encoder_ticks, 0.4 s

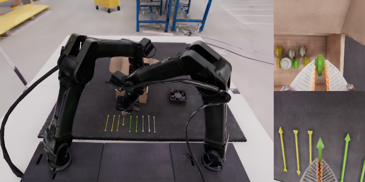R joints 61 111 70 -34 -2 58, 219 58 61, 12 24 -96, -1 -97 -25, 2. L joints -38 124 102 -44 -6 -34, 415 -25 120, 37 -17 -91, -10 -98 14, 9. Camera -220 2 629, 72 0 -69, 0 -100 0
2744,3311,2840,1667,2025,2705,2,1617,3457,3205,1549,1975,1663,9

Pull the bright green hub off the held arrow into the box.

2788,3440,3001,1490,2116,2754,0,1622,3537,3229,1512,1928,1689,0
